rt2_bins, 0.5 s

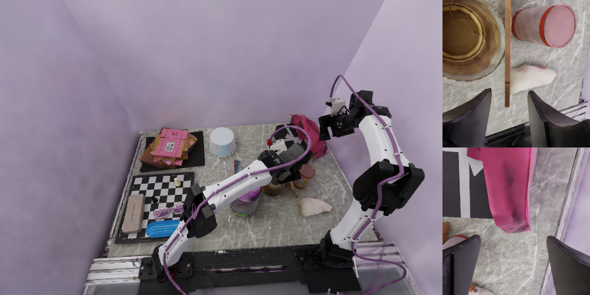R 443 -420 215, 58 5 -81, 20 -98 8, 71. L 262 -193 186, 48 -40 -78, 0 -89 46, 40. Camera -82 72 826, 63 -1 -78, -5 -100 -3

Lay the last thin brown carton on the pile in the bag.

0 128 128 128 128 128 128 51 127 127 126 128 128 127 140
